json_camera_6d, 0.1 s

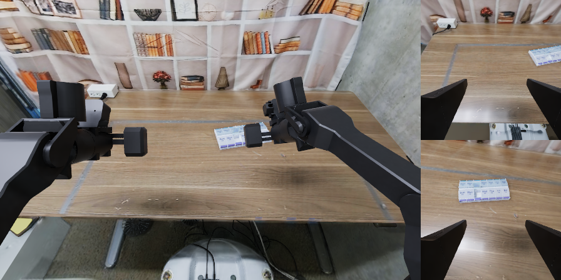R 183 -15 606, -1 5 100, 99 -11 2, 86. L -228 -1 501, 2 -8 100, 100 0 -2, 86. Camera 632, -1 -70 -72
{"right": {"position": [0.183, -0.015, 0.606], "rotation": [-0.110, -0.993, 0.048, 0.994, -0.109, 0.016], "gripper": 0.086}, "left": {"position": [-0.228, -0.001, 0.501], "rotation": [-0.005, -0.997, -0.082, 1.000, -0.004, -0.018], "gripper": 0.086}}

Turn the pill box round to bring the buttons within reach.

{"right": {"position": [0.142, -0.024, 0.660], "rotation": [-0.132, -0.985, 0.108, 0.991, -0.130, 0.023], "gripper": 0.081}, "left": {"position": [-0.228, -0.001, 0.501], "rotation": [-0.005, -0.997, -0.083, 1.000, -0.004, -0.018], "gripper": 0.086}}
